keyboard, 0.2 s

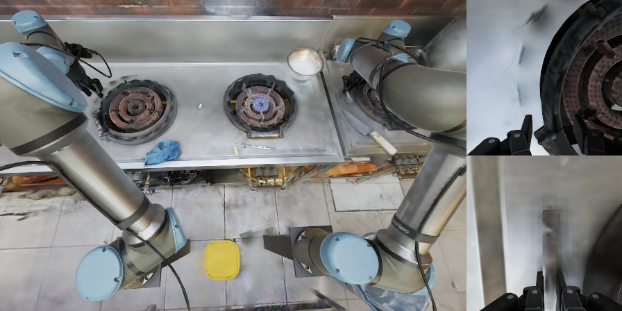R 594 753 662, 0 100 0, 100 0 4, 16. L -581 698 560, 0 100 0, 99 0 -17, 50. Camera 768, 3 93 37, 100 -3 0

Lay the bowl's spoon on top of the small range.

R> z12
